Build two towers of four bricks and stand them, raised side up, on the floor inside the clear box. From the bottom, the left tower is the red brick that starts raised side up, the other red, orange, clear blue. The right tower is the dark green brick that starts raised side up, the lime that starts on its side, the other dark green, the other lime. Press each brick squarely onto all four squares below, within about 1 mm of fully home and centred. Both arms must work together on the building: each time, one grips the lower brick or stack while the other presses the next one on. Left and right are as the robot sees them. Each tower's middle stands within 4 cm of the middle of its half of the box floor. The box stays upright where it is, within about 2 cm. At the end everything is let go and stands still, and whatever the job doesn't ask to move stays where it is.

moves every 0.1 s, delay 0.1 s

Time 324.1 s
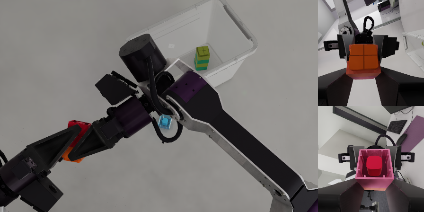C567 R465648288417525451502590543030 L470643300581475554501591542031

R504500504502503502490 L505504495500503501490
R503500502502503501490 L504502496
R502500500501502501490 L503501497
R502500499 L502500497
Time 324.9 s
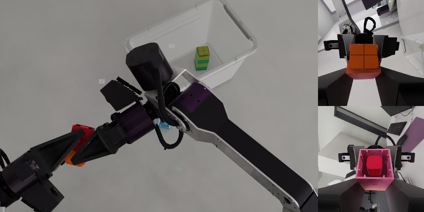C567 R465650287415524453502591542030 L471645299583476551501591541031

hold
hold
hold
R500499499500500500514
R500499500500500500514
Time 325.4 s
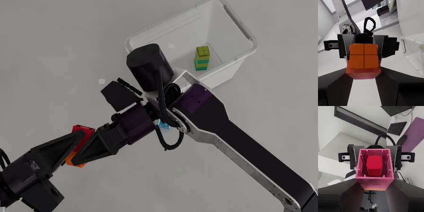C567 R465650287415524453502590543031 L471645299583476551501591541031

R500499500500500500512
R501499502
R501499503
R501499503
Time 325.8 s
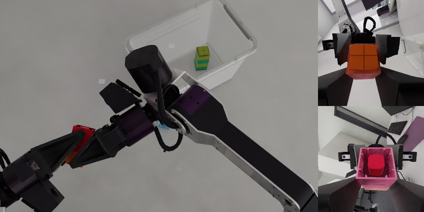C567 R465650286415524452501590543043 L471645299583476551501591541031

R501499503
R514500510501503498507
R528500517501505497507
R531498521502506497500
R529502521504510494500
R526510519505514491500
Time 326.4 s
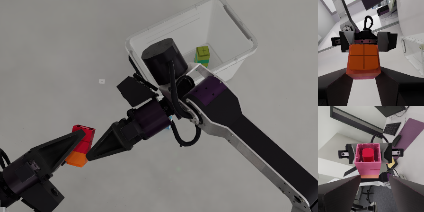C567 R473651290414529457508590544050 L471645299583476551501591541031

R526516518506516489500
R526520516506516489500
R524522515506516489500
R523523514506516489500
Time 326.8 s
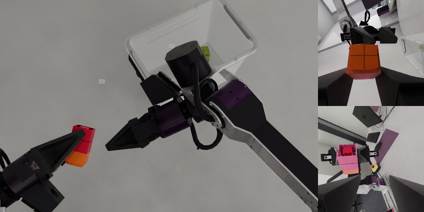C567 R481658297413544477530583547050 L471645299583476551501591541031

R521524513506516489500
R521525513505516489500
R520526512505515489500
R519526512505515489500
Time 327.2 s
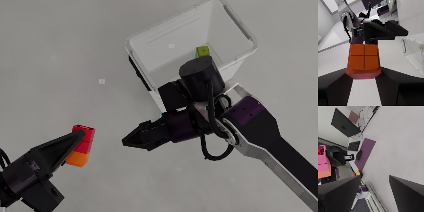C567 R488668302419559500553572545050 L471645299583476551501591541031

R517526512506515489500
R515527511506515488500
R514528511505515488500
R513529511505514489500
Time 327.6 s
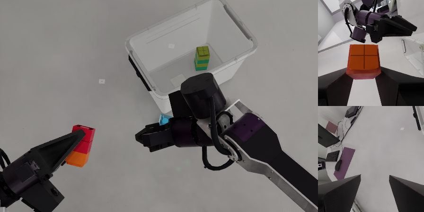C567 R494679308432570522572558537050 L471645299583476551501591541031

R512530511505514489500
R511531511505514488500
R508531511505514488500
R507533512504514488500
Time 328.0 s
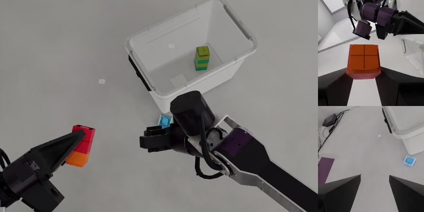C567 R499688313450576541586544525050 L471645299583476551501591541031

R505539512503514487500
R505542512503515486500
R503543512503514486500
R503542512503514486500
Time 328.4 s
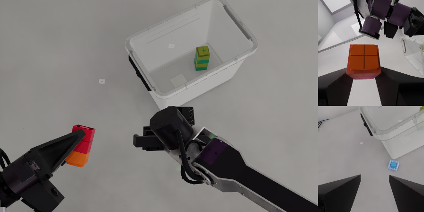C567 R501697318469577555595531511050 L471645299583476551501591541031

R503543512503514486500
R502542512503514486500
R501539512503514487500
R502536511502512488500
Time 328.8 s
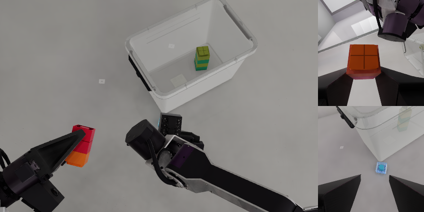C567 R503711323497575566598514490050 L471645299583476551501591541031

R502530508501509490500
R502526507500506493500
R501522506500504495500
R502519505500503496500
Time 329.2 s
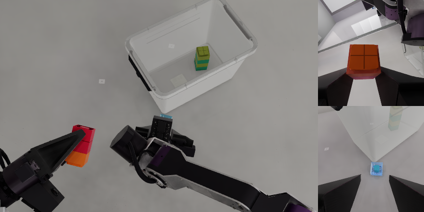C567 R503718326510573568598506479050 L471645299583476551501591541031

R502517504500502496500
R502515504500502497500
R502514504500502497500
R502514504500503497500
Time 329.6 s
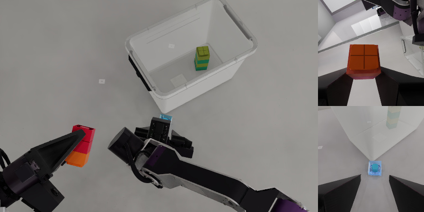C567 R504722327515572568597502477050 L471645299583476551501591541031

R502514505500503497500
R502512503
R502510502
R502507502
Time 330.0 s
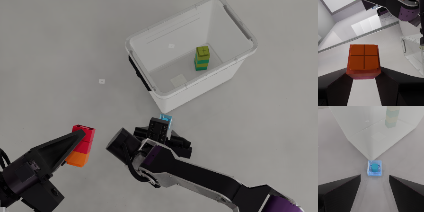C567 R504725328518571568597501474050 L471645299583476551501591541031

R502506502
R502506502
R502506501
R502506501
R502506501
R502506501
R502506502
R502506502
R502505501
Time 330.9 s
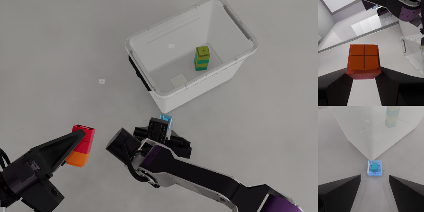C567 R504725328518571568597501474050 L471645299583476551501591541031

R502504501
R502504501
R502504501
R502504501
R502503501
R501502501
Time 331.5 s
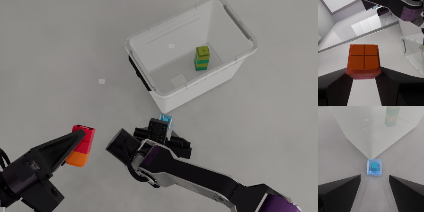C567 R504726328519571568597500474050 L471645299583476551501591541031

hold
hold
R502508510
R504516519
R507521522
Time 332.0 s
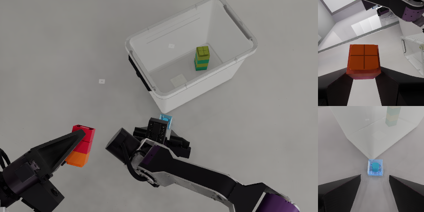C567 R504728330518570569597500474050 L471645299583476551501591541031

R508522520
R505517515
R504513511
R503508507499500500493
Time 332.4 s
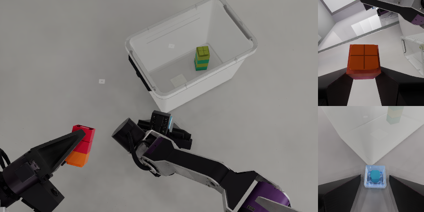C567 R506734337519570568596500473050 L471645299583476551501591541031

R502505504499500501493
R501502503499500501460
R500501501499500500460
R500502501499500500469
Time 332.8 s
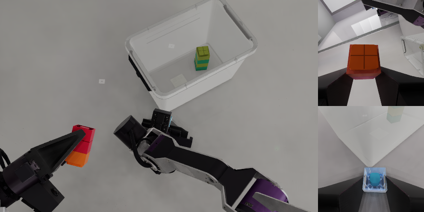C567 R506735338519571568596500473032 L471645299583476551501591541031

R500501500500500500469
R501501500500500500469
R496485489499498501490
R491468478498497501490
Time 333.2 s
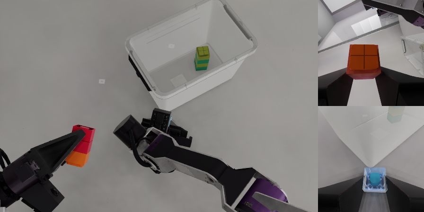C567 R506735338519571568596500473031 L471645299583476551501591541031

R487455472496492507490
R482449473495487514490
R487450476494486515490
R490453476494486514490
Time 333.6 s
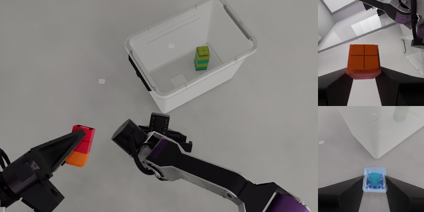C567 R502724328505578563598507484031 L471645299583476551501591541031

R491456476494486514490
R491456476494486515490
R492457477494487515490
R493457478494487514490
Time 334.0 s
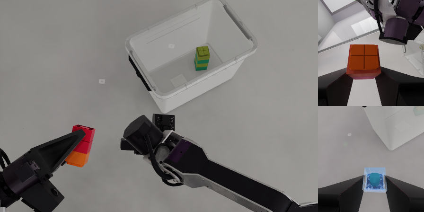C567 R497711318480583552597523501031 L471645299583476551501591541031

R493457477494486514490
R493457478494486514490
R493455478494487515490
R492455479494487515490
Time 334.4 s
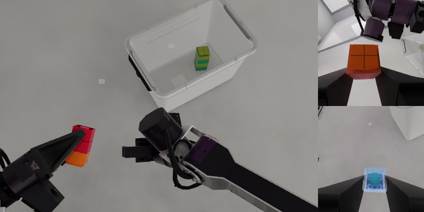C567 R493699308457584534590540516031 L471645299583476551501591541031

R492455478494487515490
R492456478494487514490
R492456478495486514490
R492456478495486515490
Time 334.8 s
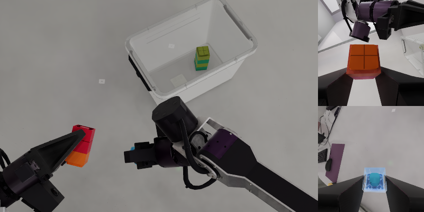C567 R489687299441579517580555524031 L471645299583476551501591541031

R493457478494487515490
R493457478494487514490
R493458477494487514490
R492458477495486514490
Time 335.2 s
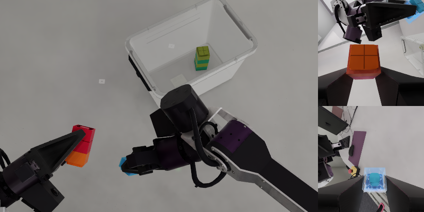C567 R485672289425566492561573531031 L471645299583476551501591541031

R490461477494486514490
R488462477494486514490
R487477485495491509490
R488490492497495505490
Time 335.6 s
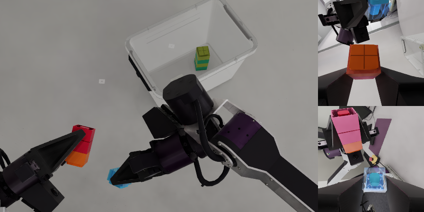C567 R482657280418550473541585533031 L471645299583476551501591541031

R489496493498496503490
R491496494499496502490
R492495495499497502490
R492496495499497502490
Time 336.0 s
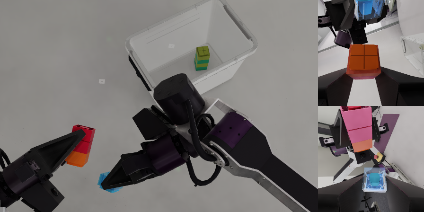C567 R478655278417546468537587532031 L471645299583476551501591541031

R493496495498497502490
R492496495498497503490
R495497496
R497499497
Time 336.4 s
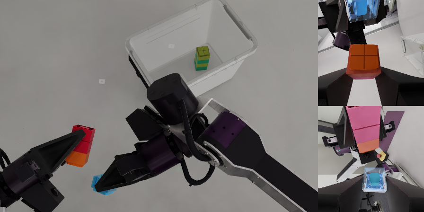C567 R476654276417544465534589531031 L471645299583476551501591541031

R499500498
R500499498
R500500498
R500500498
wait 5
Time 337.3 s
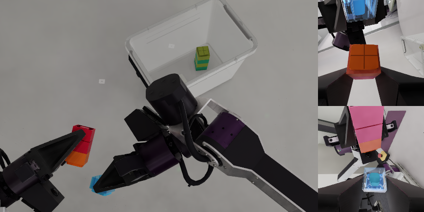C567 R476654276417543465533589532031 L471645299583476551501591541031

hold
R491499504
R484498509501500500490
R480499511
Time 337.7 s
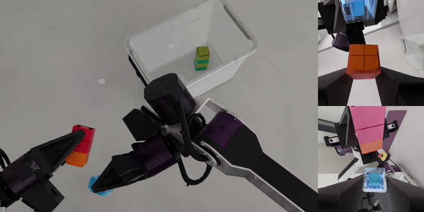C567 R474653276417543464532589532031 L471645299583476551501591541031

R481499511
R485501509
R488503508
R495509507
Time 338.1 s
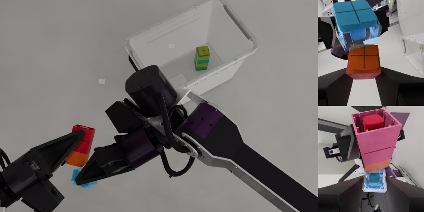C567 R468653279417542464532589532031 L471645299583476551501591541031

R500513507
R502510505
R501508505502498504490
R500506506504495510490
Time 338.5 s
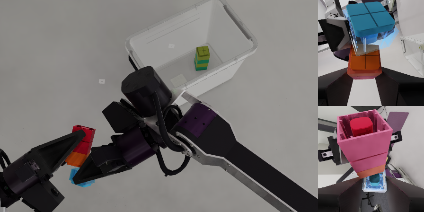C567 R467655280417542464532589532031 L471645299583476551501591541031

R499505506505495512490
R498503505505495512490
R498497503505495512490
R497492501504495513490
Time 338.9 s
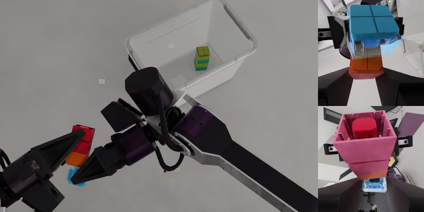C567 R465655280414529457511591540031 L471645299582476552501591541031

R498494501502498508490
R500500502
R501501502
R502499502
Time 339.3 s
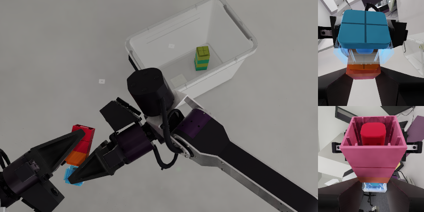C567 R464653280414522455501590543031 L471645299582476551501591541031

R502499502
R502499502
R502499502
R502499502
R502499502
R501499502
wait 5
R500496503500498499490
R499494506500497498490
R497494508
R496496508
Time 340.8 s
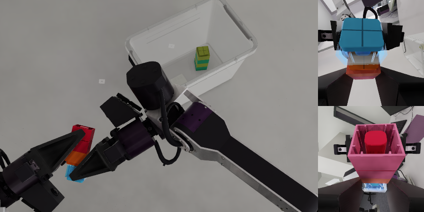C567 R465652281415524454502591542031 L471645299582476551501591541031

R497497509502500501490
R499497510
R501497510
R503497511502502501490
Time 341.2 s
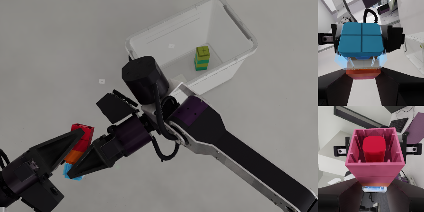C567 R464651282416524452502591541031 L471644299582476552501591542031

R504497511503502501490
R505496511503502501490
R505495513503503502490
R505495515503503502490
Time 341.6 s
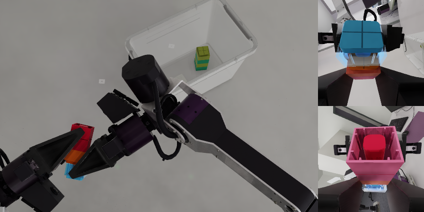C567 R465652282416524451502591542031 L471644299582476552501591542031

R504493518504503502490 L501502499
R502491521504504502490 L502502498
R500491522504504502490 L502502497
R499491522504504502490 L503503496499503501490
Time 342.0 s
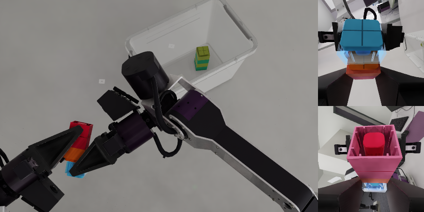C567 R465651283417524450502591542031 L470644300581475553501591542031

R500492522505505503490 L504504495499504501490
R502492522506505503490 L504505494500504502490
R503495516505505503490 L505505493500504502490
R503497511504505502490 L505504492500504502490
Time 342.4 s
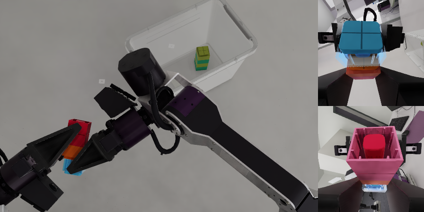C567 R464651283417524449502591541031 L470643301580475554501591541031

R503499508503505502490 L505504492500504502490
R503497507503504502490 L505502492501504501490
R503497505503504501490 L504501493501503501490
R502498503503503501490 L503500494501503501490
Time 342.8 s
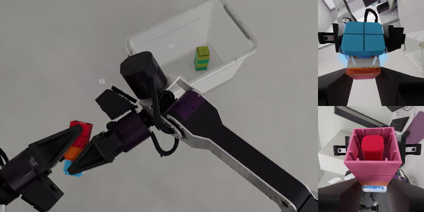C567 R464652283417523450501591541031 L470644301581476554500591540031

R502498501502503501490 L503500494
R501499500502503501490 L502499495
R501498500502502500490 L502499496
R501497501 L502499496
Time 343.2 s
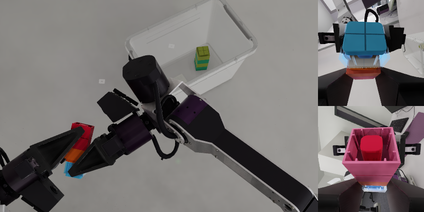C567 R464652283416523451501591541031 L471645300582477552501592540031

R501497502 L501499497
R500497502 L501498497
R500497502 L500498498
R500497502 L500498498
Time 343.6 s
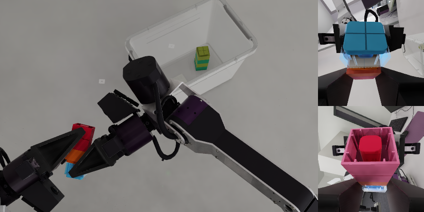C567 R464653282416523451502592540031 L471645299582477552501592540031

R500497502 L500498498
R500497502 L500498498
R500497502 L500498498
R500497502 L501498498
R501497502 L501499498
R501498501 L501499498
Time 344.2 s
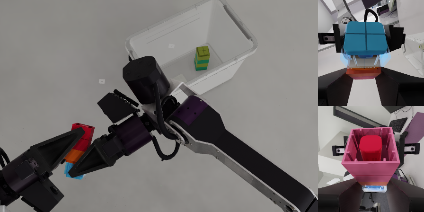C567 R464652282416524452502591541031 L471645299582477552501591541031

R501498502 L501499498
R500498499501501501490 L501499498
R500498495502501502490 L501499498
R500498493502501502490 L501499498
R500498491
R500499491
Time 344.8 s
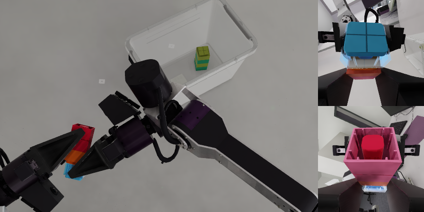C567 R464652282414523454502590543031 L471644299583476551501591541031

R499500491
R499500492
R498500494
R499500495
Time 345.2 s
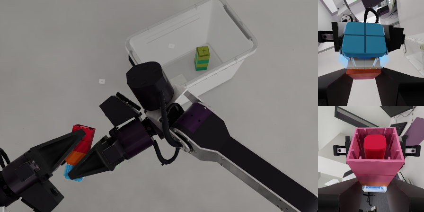C567 R464652282414523455501590544031 L471644299583476551501591541031

R499500494
R499501494
R499501494
R499501494
R499500494
R499500494
R499500495
R499500495
R499501495
R499501495
R499501495
R499501495
R499501495
R499501495
R500501497
hold
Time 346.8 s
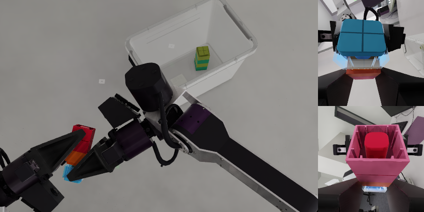C567 R464652281414523455501590544031 L471644299583476550501591541031

hold
R500500500
R501499501500499499490
R500498504
R498497507
R498497509
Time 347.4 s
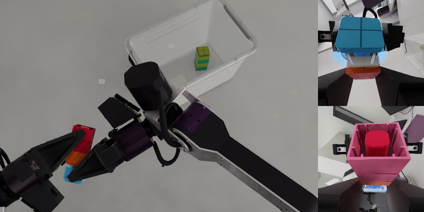C567 R464651281415524454503590543031 L471644298583476551501591542031

R500497510502499501490
R502497509
R503497508
R504497508
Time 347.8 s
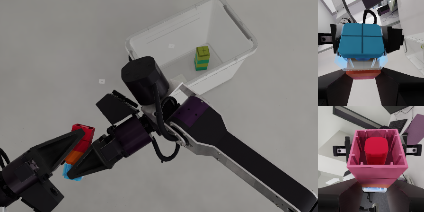C567 R464651281416525453502590544031 L471644299583476551501591542031

R505496509
R505496511502502502490
R505496513502502502490
R504494516503502502490
